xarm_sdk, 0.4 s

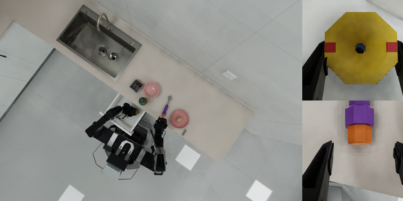R 407 -155 69, 70 9 -70, 13 -99 0, 51. L 333 101 -146, 28 -65 -71, -92 -40 0, 52. Camera 422 -28 1478, 5 3 -100, 49 -87 0
right.set_servo_cartesian([406.9, -155.0, 68.8, 179.6, -45.3, 7.8])
right.set_gripper_position(464)
left.set_servo_cartesian([332.5, 101.0, -146.1, 180.0, -45.2, -66.4])
left.set_gripper_position(475)

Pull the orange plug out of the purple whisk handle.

right.set_servo_cartesian([406.9, -155.0, 68.8, 179.7, -45.3, 7.7])
right.set_gripper_position(461)
left.set_servo_cartesian([333.8, 102.0, -147.2, 180.7, -45.7, -66.8])
left.set_gripper_position(655)
